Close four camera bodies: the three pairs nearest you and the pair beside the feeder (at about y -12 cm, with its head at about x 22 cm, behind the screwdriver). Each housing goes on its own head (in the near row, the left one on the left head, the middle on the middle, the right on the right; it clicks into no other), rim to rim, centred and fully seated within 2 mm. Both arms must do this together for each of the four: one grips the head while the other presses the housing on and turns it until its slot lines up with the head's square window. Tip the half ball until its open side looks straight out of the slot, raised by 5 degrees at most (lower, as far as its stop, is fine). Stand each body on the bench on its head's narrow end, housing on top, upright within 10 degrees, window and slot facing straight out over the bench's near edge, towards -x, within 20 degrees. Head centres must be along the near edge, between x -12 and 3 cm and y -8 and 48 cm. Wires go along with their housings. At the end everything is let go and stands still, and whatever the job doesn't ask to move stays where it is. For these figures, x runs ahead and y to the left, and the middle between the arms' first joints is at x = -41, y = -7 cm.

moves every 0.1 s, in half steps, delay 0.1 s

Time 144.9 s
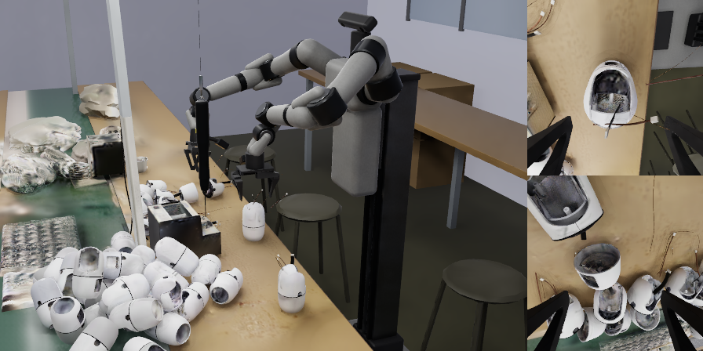C520 R442686769492596472534476409089e510605814 L495683696502600496596499529089e541598645

R492504509500494506500 L493498504493504499500
R493504507500496506500 L499502499493502499500
R496508507 L500502497493502499500
R496510504500496503500 L499500499491502497500e485482519
R497512503 L499500499491502497500e482480522
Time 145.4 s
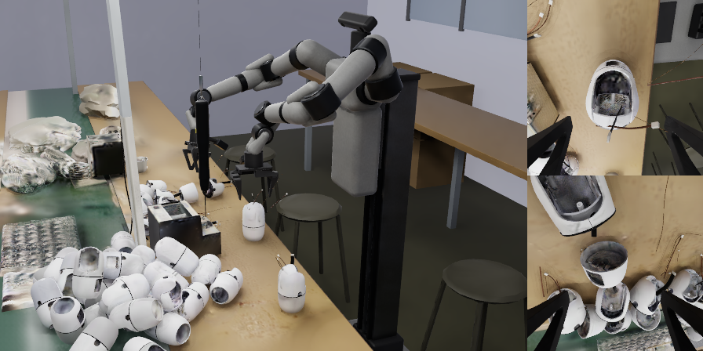C520 R441687771490596473539479410089e510606814 L495683697503599490597500526089e538595649

R496512502 L497498503493502499500
R496512499500498503500 L497498503493502499500
R496514499 L499502501493502499500
R497514497 L500502500491502497500
R497514497499496501500 L500502500491502497500e487480523
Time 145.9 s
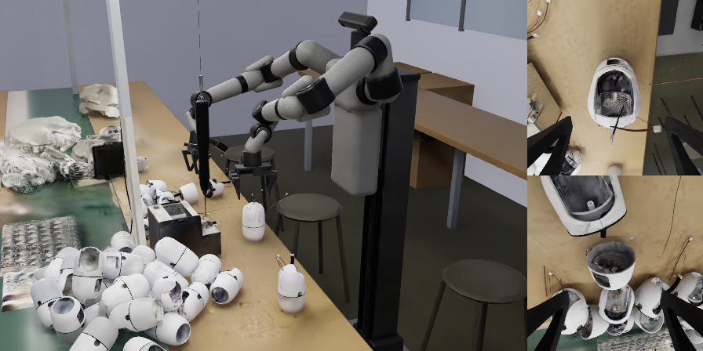C520 R440689772488596474540481411089e510607814 L494683698504599485597500524089e535593653

R497514497 L500500500491502497500e485478525
R497512500 L494496500
R500508497 L494498503
R500506497
R500504497
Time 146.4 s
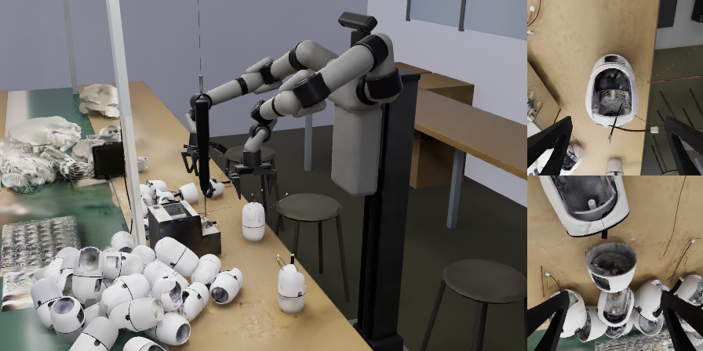C520 R439690772488596474542481411089e510608814 L494683698506598481597499524089e532590656

R500504497
R500504497
R500504500
hold
hold
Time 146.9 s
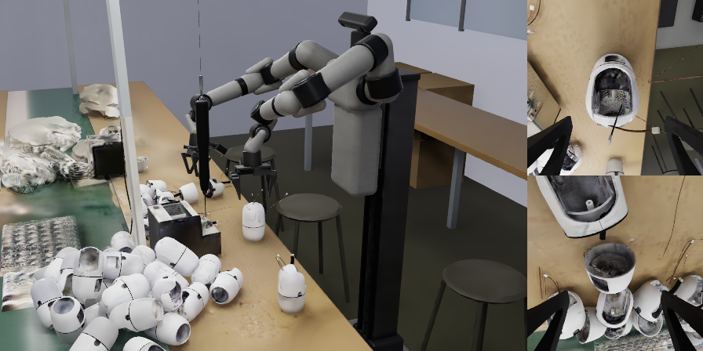C520 R440691771488596473542480411089e510609813 L494683698506598480597499523089e532590657

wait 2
R497512497503498503500 L499508499500502500500
R494522495506496505500 L497516494
R497530492506496505500 L495522490500504500500
R500526494506496503500 L493516493
R500526500 L498516496
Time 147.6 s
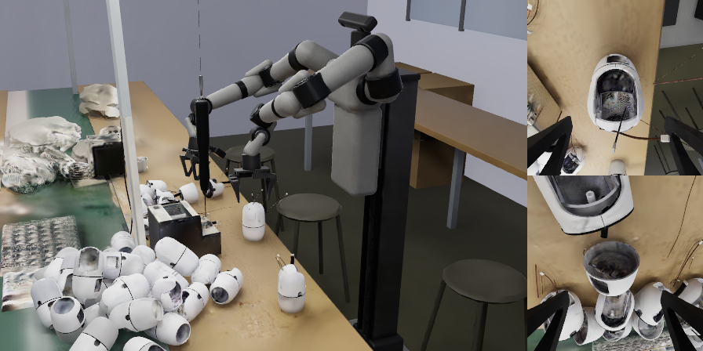C520 R438694770486596475545484412089e509611812 L493685696505598480598499522089e532590657

R499524499 L499516499
R500526497503500500500 L503520497501502499500e499500504
R503526494503498500500 L501518496e497498506
R503520494 L500512497
R503518494 L496508499
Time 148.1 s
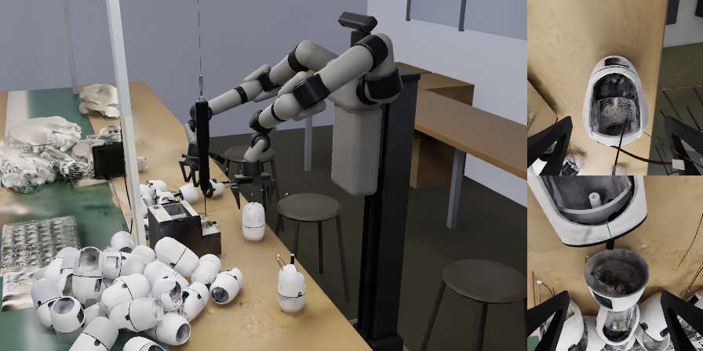C520 R437700770485596478546487412089e508614810 L494690695506598481598498521089e532591657

R501516496 L499510499
R503518497 L501512499
R504516496 L503512500
R506514497 L503512500
R504512498 L500510500
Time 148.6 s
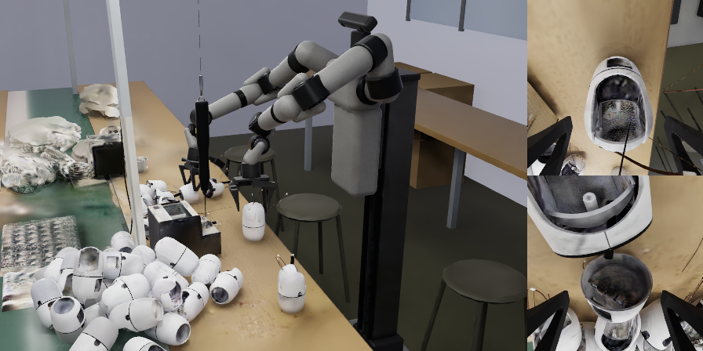C520 R437703769484596478546487412089e508616809 L493691695506598480598499521089e532592657

R503512500 L499510499
R503512497 L499510499
R504510496 L500508500
R503510497 L500510500e497498506
R503512500 L500510500e497498506
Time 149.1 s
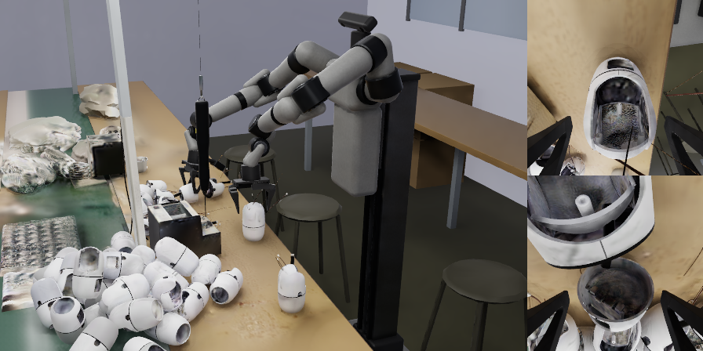C520 R437705769485596478546487412089e508618808 L493693694505598481598499521089e532593658

R504514498 L501510499
R504514496 L497506500
R504512496 L500510500
R503512497 L501510499
R503508500 L504510501
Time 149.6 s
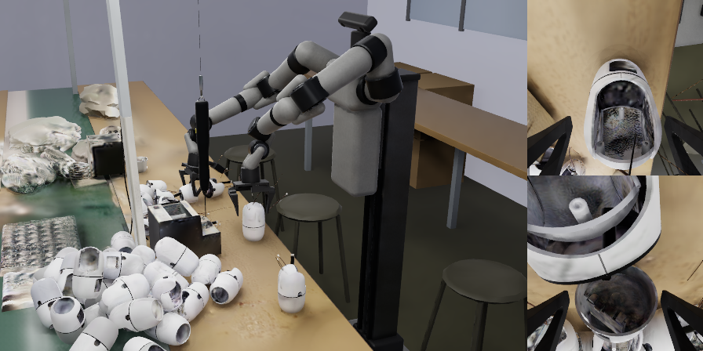C520 R437707768484596478546487412089e507619807 L493695694505598480598499521089e531593658

R504506501 L501506501
R503502500
R503502500
R503502500
hold
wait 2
